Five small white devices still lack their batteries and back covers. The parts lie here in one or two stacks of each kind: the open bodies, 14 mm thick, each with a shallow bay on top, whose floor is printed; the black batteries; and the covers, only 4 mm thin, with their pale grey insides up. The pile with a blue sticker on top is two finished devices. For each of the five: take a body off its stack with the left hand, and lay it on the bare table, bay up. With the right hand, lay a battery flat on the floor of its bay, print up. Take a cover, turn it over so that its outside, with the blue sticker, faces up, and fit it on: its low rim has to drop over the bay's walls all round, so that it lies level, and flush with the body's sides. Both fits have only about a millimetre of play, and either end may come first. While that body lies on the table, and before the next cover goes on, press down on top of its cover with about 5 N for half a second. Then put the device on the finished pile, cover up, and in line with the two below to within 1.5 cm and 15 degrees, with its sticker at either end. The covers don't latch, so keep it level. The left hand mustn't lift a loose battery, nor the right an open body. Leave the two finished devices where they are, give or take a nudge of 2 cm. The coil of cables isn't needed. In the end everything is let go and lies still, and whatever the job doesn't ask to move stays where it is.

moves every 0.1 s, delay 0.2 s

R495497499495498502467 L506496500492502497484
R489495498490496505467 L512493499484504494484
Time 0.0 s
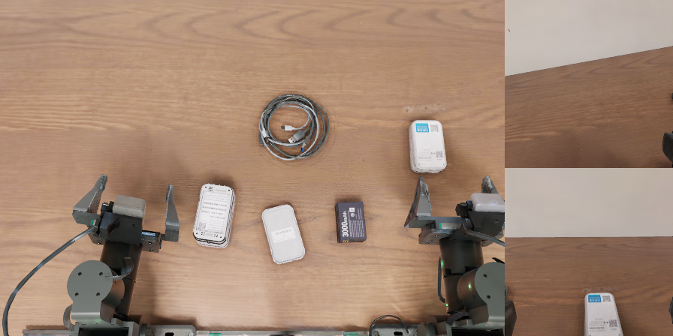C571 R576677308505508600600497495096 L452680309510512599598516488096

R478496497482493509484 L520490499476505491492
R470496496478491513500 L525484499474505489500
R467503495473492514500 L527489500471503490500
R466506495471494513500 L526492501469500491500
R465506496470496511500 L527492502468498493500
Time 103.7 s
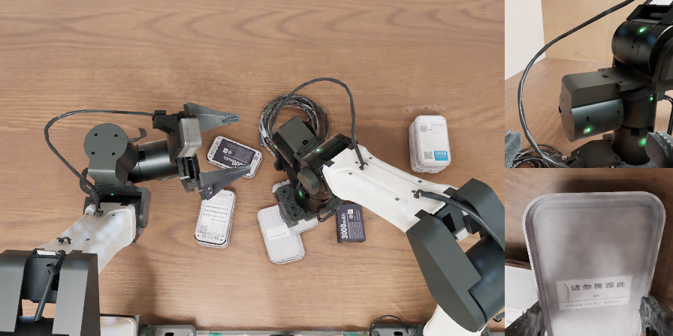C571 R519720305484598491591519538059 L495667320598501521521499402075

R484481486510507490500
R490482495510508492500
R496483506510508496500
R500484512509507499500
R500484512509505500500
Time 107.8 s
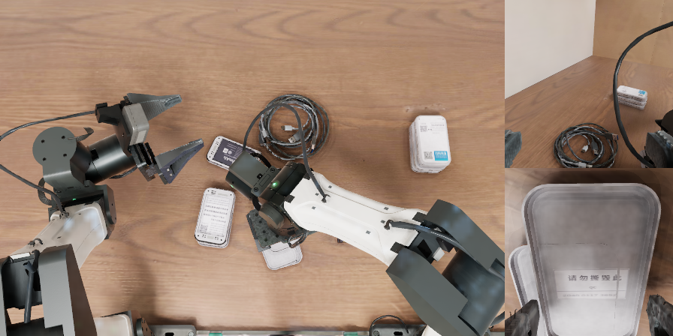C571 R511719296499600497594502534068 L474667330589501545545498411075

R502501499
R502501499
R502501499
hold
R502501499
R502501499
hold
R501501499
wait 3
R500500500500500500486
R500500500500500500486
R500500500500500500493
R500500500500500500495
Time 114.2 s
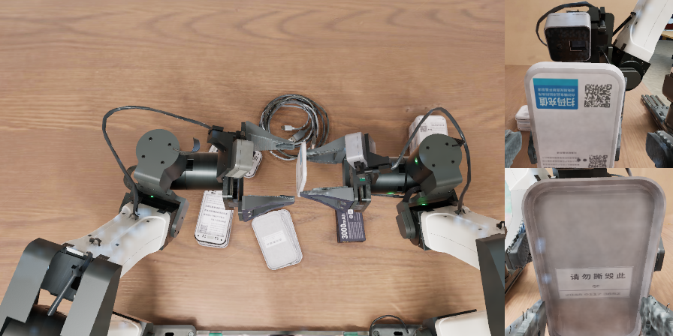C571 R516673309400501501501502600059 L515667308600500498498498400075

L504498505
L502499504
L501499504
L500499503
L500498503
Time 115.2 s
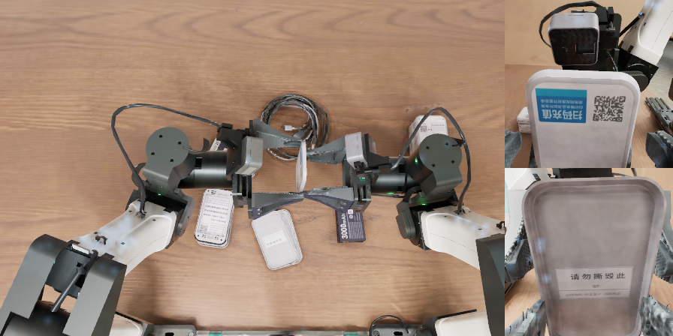C571 R516673309400501501501502600059 L516667309600501500500498400075

hold
L500499500501500500478
L500499500501500500478
L500499500501500500489
L500499500501500500494
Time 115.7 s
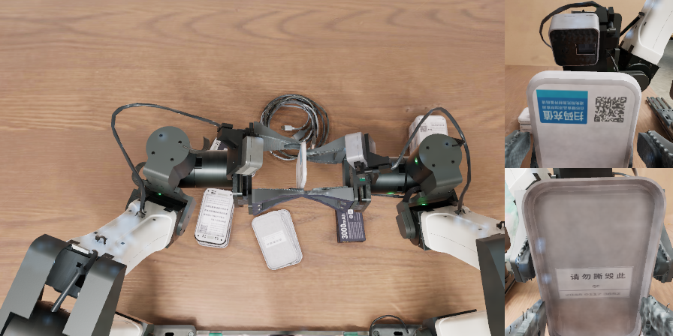C571 R516673309400501501501502600059 L517667310600501500500499400060

L500499500501500500494
L500499500501500500494
R500500500500500500527 L500499500501500500504
R500500500500500500527
R500500500500500500515
hold
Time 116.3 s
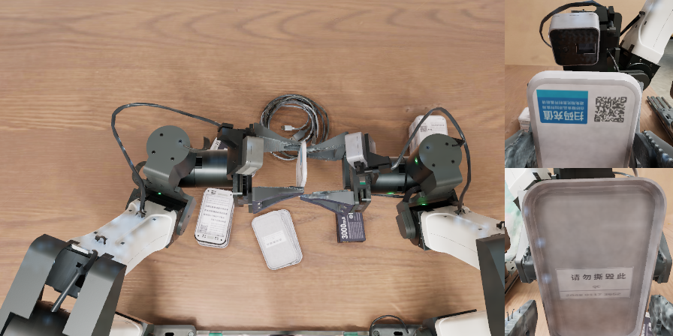C571 R516673309400501501501502600085 L517667310600501500500499400060

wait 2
R508500506500503500500
R516500513500507500500
R527501521500511500500
R536501527500515500500
R530508524491519497493 L492509508500491505500
R522514519482522494493 L483518517501483511500
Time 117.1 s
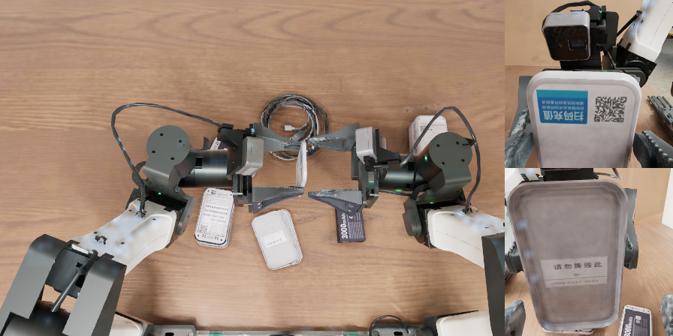C571 R523673315401501511511502599085 L517667310600501500500500400060

R517516517482525488500 L475524526509478520500
R519518522483528482500 L469529533515475527500
R520519526486526474500 L469527537521481533500
R521518529488524469500 L469525540522486538500
R521519529490519465500 L469524541521493542500
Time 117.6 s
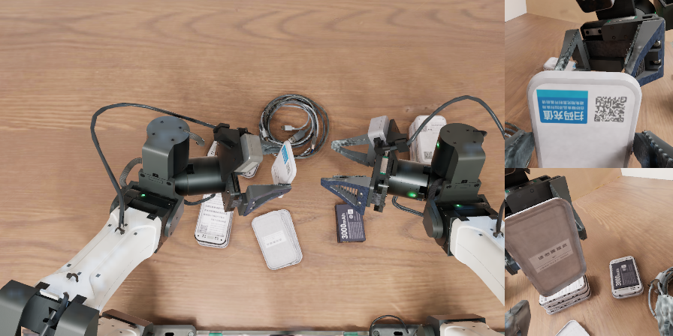C571 R530681317409527531540540582079 L508679315592532521525492403060

R521521527488515462500 L468526539519498544500
R522523526487510459500 L469530538514504544500
R523528526486507458500 L469535535509508545500
R524531524486503457500 L470534532505514544500
R525531522485500456500 L471533530503517543500
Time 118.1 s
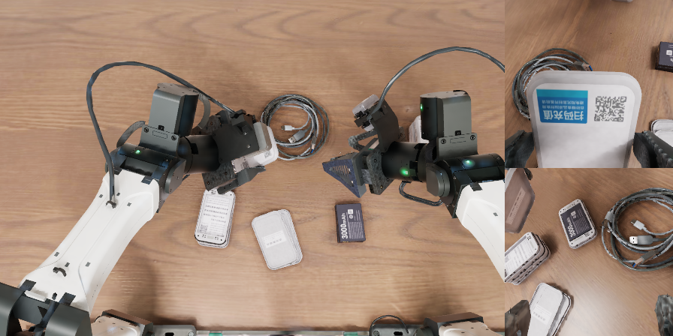C571 R534687323437572528568535564079 L497688327562573529525517405060

R524529521486496457500 L474532528500522541500
R524527520486494458500 L475532525496524539500
R523525518488492462500 L477533523494526535500
R521522516490491467500 L479533521492527532500
R517517512495493477500 L489538513493523524500
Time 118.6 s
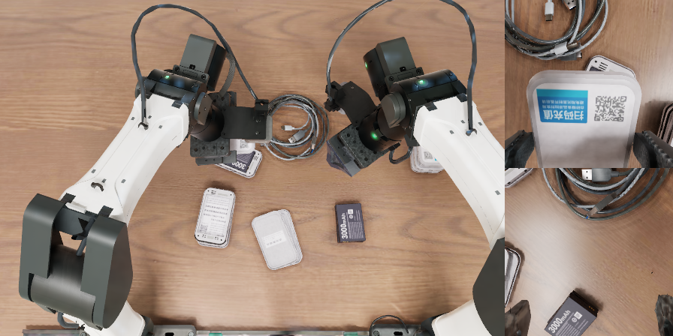C571 R540694328481598502577513563079 L486698337521597513492515401060

R513513509499496486500 L498542507495520517500
R510509505500498492500 L505539497494515510500
R508509503499499495500 L509533492494511507500
R506509502498499496500 L509524493495507504500
R505509502498499497500 L508519494496505502500
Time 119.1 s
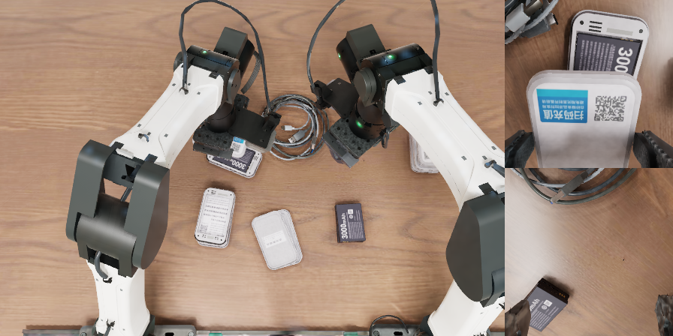C571 R543696330497600499575503566079 L485709339500600502468502405060

R504508501498499497500 L504516496496503501500
R503506500 L502514497497502501500
R502503500 L502514498497502501500
L502513498497502500500
L502513498497502500500
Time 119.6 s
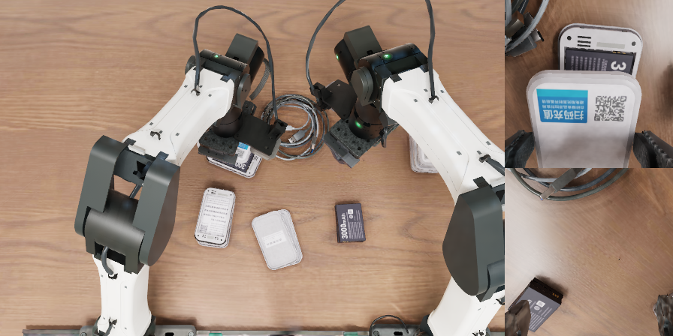C571 R544698331500600498574501567079 L486711338499600501466501406060

L503513498497502500500
L503511498497501500500
L503507499
L502502500
L502500500
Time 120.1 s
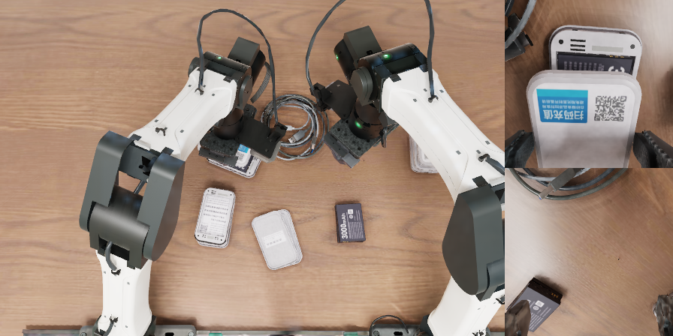C571 R544698331500600498574501567079 L486714337497600498464497407060

L502499500
hold
hold
hold
hold
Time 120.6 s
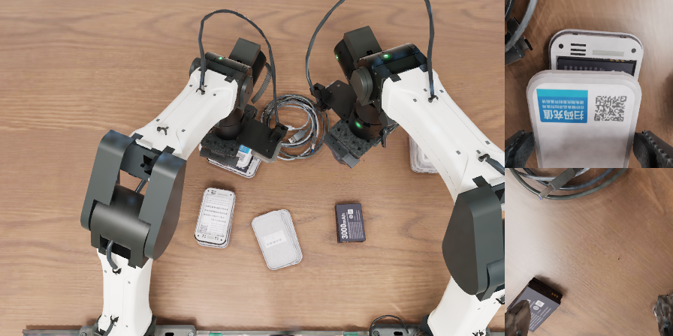C571 R544698331500600498574501567079 L487714337498600498464498407060

hold
L505505498499502500500
L510511496499503501500
L511514494498503501500
L509514493497503502500
L502511494497501502500
L499508497
L498505498
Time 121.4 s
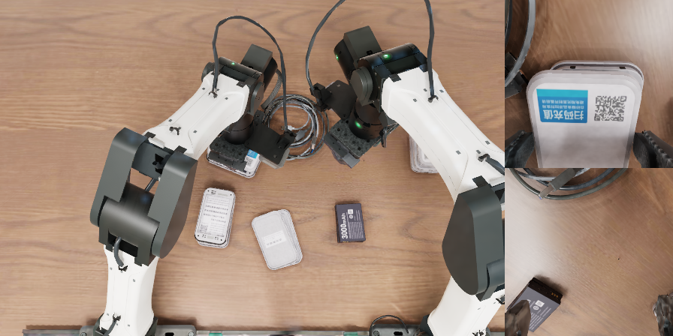C571 R544698331500600498574501567079 L491718336498600496460496408060

L498504499
L498504499
L498504499
L498504499
L498503499
L498502499
L498501499
L498501499
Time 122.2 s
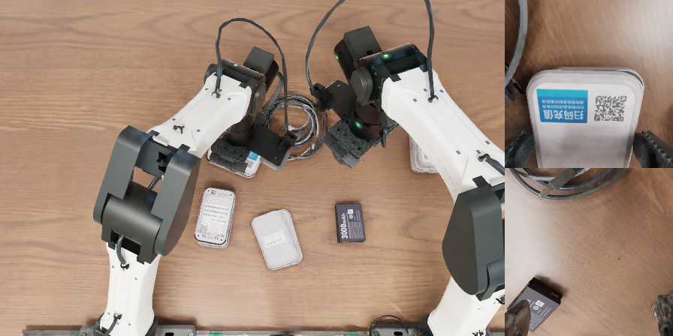C571 R544698331500600498574501567079 L490719336497600496460495408060

L498501499
L498501499
L498501499
L498501499
L498501499
L499501499
L499501499
L496501498499499501500
L493501497498498501500
L494501497
L495501498
L496501498
L496501499
L496501498
L496501498
L496501499
L497500499
L498500499
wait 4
L502499497499501500500
L504499496499502500500
L505499497
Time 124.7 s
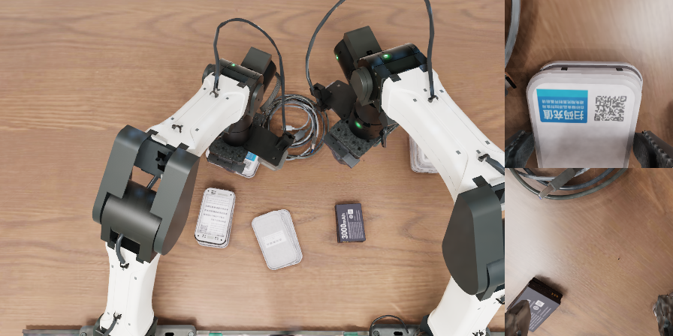C571 R544698331500600498574501567079 L490719335497600495461494408060

L505500498
L505499498
L505499498
L505499498
L505500498
L503500499
L503499499
L503500499
L503499499
L502499500
hold
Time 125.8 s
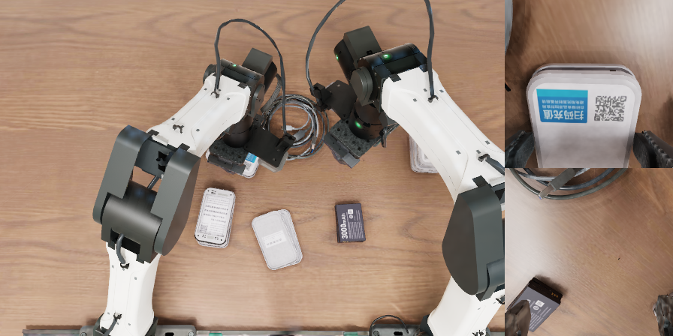C571 R544698331500600498574501567079 L490719335496600494461493408060

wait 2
L501498501
L501495501
L502496503502500499500
L503496506503500499500
L503497506503500499500
L502498505
